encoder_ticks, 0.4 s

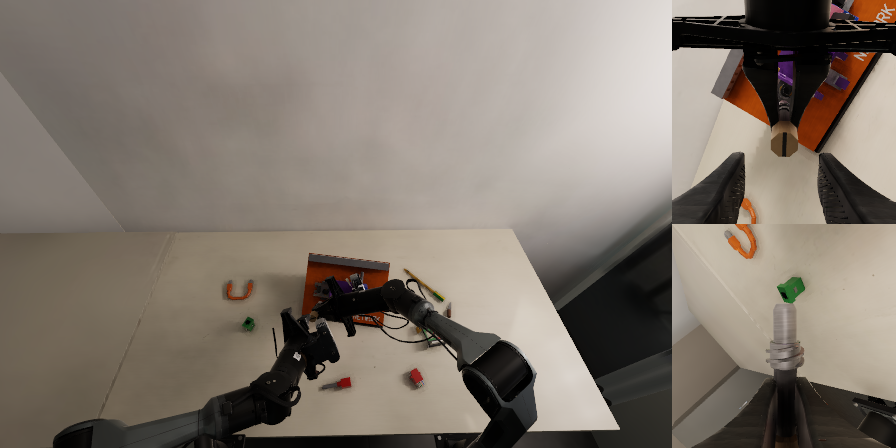R joints 34 105 -69 76 45 21, 305 60 186, 9 85 -53, -61 -37 -70, 12. L joints -68 70 -47 56 50 -26, 236 80 239, 79 -19 -58, -61 -38 -70, 43. Camera -52 34 926, 67 -2 -74, -1 -100 2
2435,3237,1267,2907,2556,2285,12,1273,2849,1519,2690,2616,1757,43

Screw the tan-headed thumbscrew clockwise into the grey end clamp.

2435,3235,1267,2911,2556,2281,0,1273,2851,1526,2697,2621,1748,43
